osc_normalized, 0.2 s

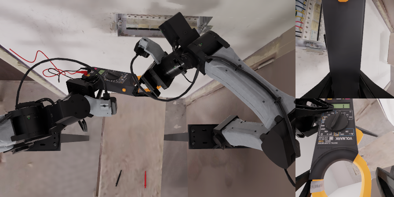R 149 -49 151, -28 64 -72, 65 -42 -63, 94. L 152 77 126, 62 -51 -59, -72 -9 -69, 33. Camera -2 3 918, 14 -8 -99, -1 -100 8

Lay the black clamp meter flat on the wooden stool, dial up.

[-0.007, 0.019, -0.015, 0.003, -0.004, 0.002, -0.95, 0.004, 0.003, 0.000, 0.000, 0.000, 0.000, 1.00]
